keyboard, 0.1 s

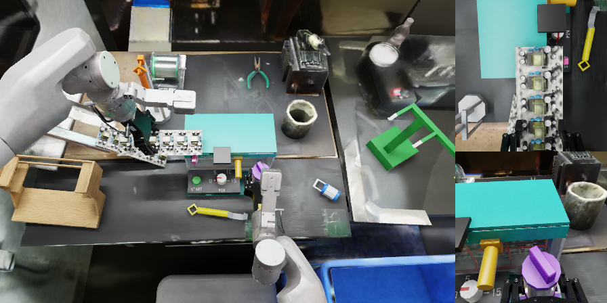R 113 787 287, 3 42 91, 100 0 -4, 46. L -157 671 335, 24 97 2, 3 2 -100, 52. Camera 865, 3 91 41, 100 -3 0

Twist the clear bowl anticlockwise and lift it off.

R> q2 x11 L> a9 f1 s4 x41
